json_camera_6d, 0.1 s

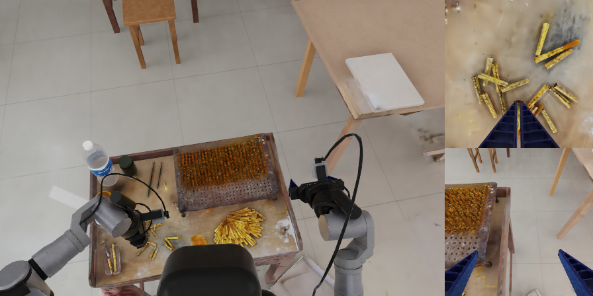R 277 99 1144, -15 -40 91, 98 -17 8, 103. L -262 304 1231, 25 40 88, 30 83 -47, 6. Camera 1248, -2 -48 -88
{"right": {"position": [0.277, 0.099, 1.144], "rotation": [-0.122, -0.902, -0.413, 0.982, -0.171, 0.083], "gripper": 0.103}, "left": {"position": [-0.262, 0.304, 1.231], "rotation": [0.920, -0.383, -0.088, 0.302, 0.831, -0.467], "gripper": 0.006}}

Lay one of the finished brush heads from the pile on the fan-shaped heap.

{"right": {"position": [0.277, 0.098, 1.144], "rotation": [-0.123, -0.903, -0.413, 0.982, -0.172, 0.084], "gripper": 0.103}, "left": {"position": [-0.262, 0.289, 1.209], "rotation": [0.920, -0.381, -0.092, 0.300, 0.835, -0.461], "gripper": 0.002}}
